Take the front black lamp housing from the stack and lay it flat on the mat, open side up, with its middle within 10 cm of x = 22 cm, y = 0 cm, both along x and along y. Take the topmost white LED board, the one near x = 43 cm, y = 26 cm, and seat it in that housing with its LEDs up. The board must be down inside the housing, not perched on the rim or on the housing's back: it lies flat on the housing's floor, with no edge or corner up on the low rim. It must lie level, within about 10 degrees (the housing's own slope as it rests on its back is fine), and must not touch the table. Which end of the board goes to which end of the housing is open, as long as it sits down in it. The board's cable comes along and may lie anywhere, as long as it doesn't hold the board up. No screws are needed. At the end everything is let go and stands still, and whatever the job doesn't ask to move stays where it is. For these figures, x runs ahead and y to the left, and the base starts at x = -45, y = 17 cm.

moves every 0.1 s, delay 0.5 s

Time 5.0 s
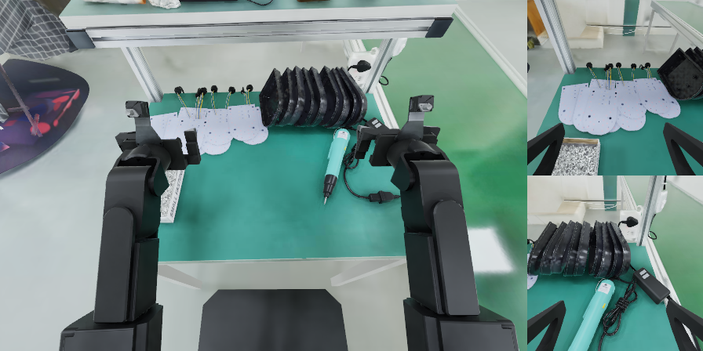C560 R563599339500538592600498501099e574608222 L448598336500537593600498501099e439609220

B516486500
B516486500
B516486500
B512490500
B508493500
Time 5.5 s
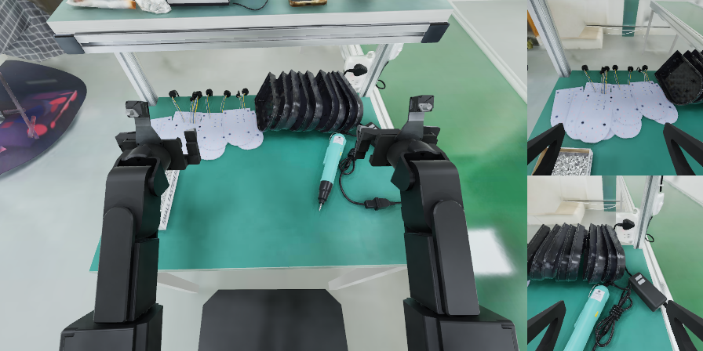C560 R564598338500538592600498501099e575608221 L449598335500537593600498501099e440608218

B505496500
hold
hold
hold
hold
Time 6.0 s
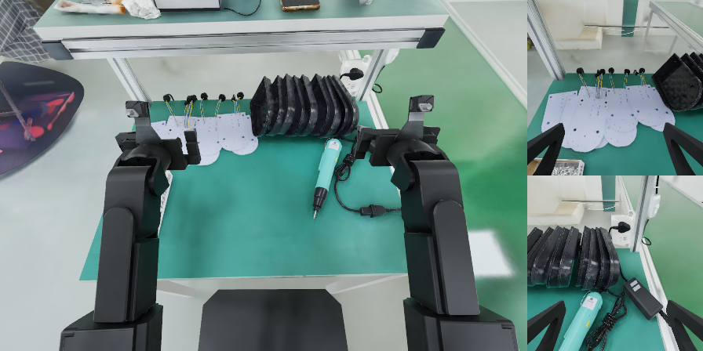C560 R559598341500538592600498501099e570608224 L444598338500537593600498501099e435608221

L503501503498501497460
L506502506497502494460
L513505515494504488460
L518506521490505482460
L521508527488505478475
L524509528488506476490
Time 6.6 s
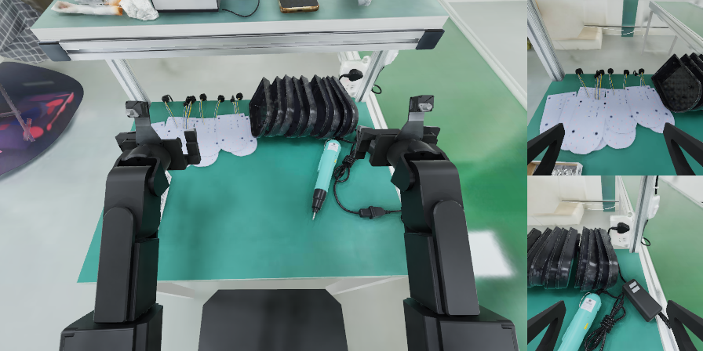C560 R559598340500538592600498501099e570608224 L444598337500538592600497501092e435608222

L524512529487506476500
L523514529486506476500
L527512530485507475500
L529511532485506476500e506490543
L532507535485506476500e506487546
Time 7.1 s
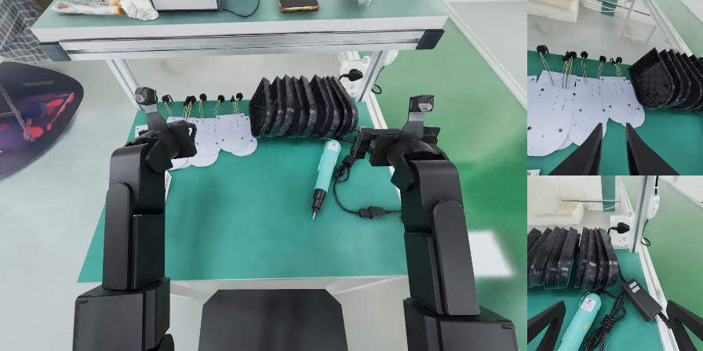C560 R559598340500538592600498501099e570608224 L453602345522550584595469493023e437608233

L534507535485508477500
L537506535487507478496
L538508533488506480500
L533512524490505485500e505483532
L529514519492503489500e502485526
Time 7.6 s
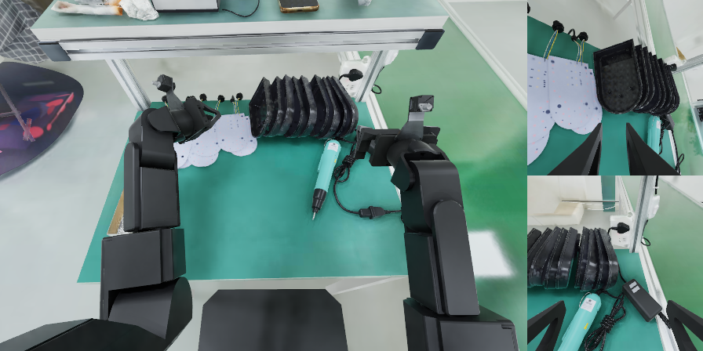C560 R559598340500538592600498501099e570608224 L467607360557551565568427497023e442604254

L520513510495503496500
L513508506496502498500
L508501503
L507497502
L506496501
